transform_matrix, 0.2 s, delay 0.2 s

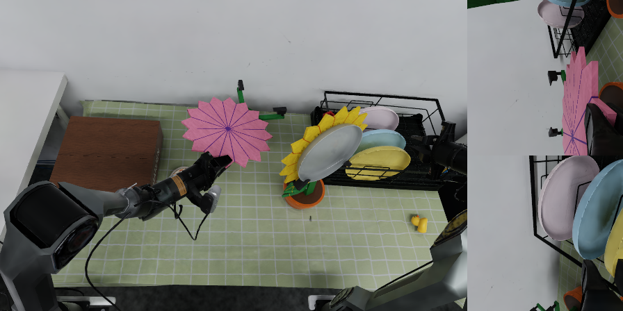R 398 -532 261, 73 18 -66, -67 2 -74, 18. L 350 -39 216, 59 -78 -20, -15 14 -98, 6. Camera 5 -2 893, 47 -7 -88, -1 -100 8
right matrix: 0.122 -0.671 0.732 0.398 -0.983 0.018 0.181 -0.532 -0.135 -0.742 -0.657 0.261; gripper: 0.018
left matrix: -0.796 -0.147 0.587 0.350 -0.604 0.140 -0.784 -0.039 0.033 -0.979 -0.200 0.216; gripper: 0.006

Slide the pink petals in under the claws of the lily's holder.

right matrix: 0.122 -0.670 0.732 0.398 -0.983 0.018 0.180 -0.532 -0.134 -0.742 -0.657 0.261
left matrix: -0.795 -0.133 0.592 0.361 -0.605 0.102 -0.790 -0.051 0.045 -0.986 -0.162 0.211; gripper: 0.000
